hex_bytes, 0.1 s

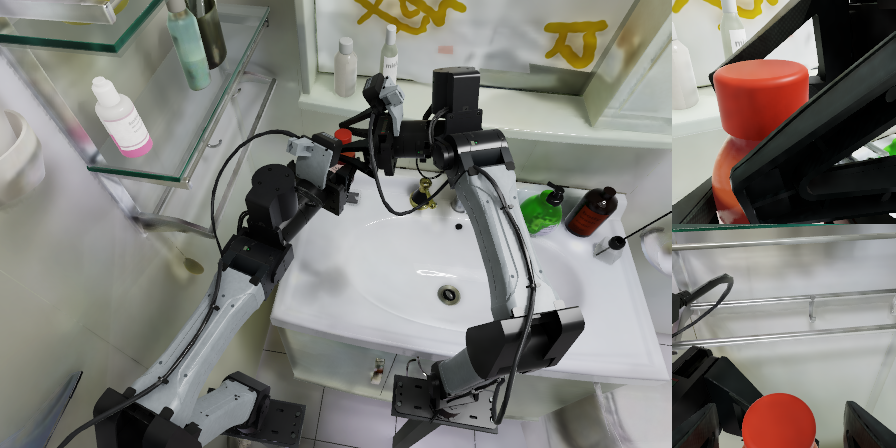R 8 444 476, -95 21 23, 24 2 97, 61. L 9 488 476, 56 3 83, 83 -1 -56, 42. Camera 881, -1 82 57, 100 1 0

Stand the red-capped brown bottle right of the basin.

7FC8078037FA7F17FFCAE8028037FE800800800B61
